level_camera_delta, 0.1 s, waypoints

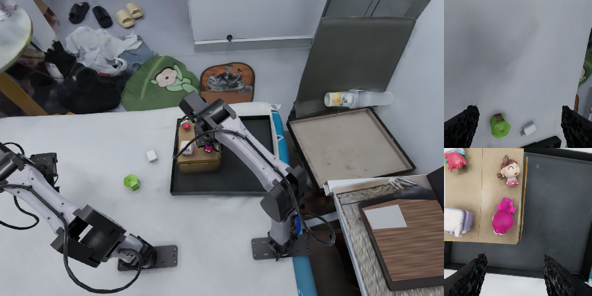R -44 731 434, 0 93 36, 99 -4 11, 55. L -538 732 309, -21 90 39, -11 -42 90, 78. Camera 959, -2 88 48, 100 2 0

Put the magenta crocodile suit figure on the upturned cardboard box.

R497492499503499504501 L501500500500500500499
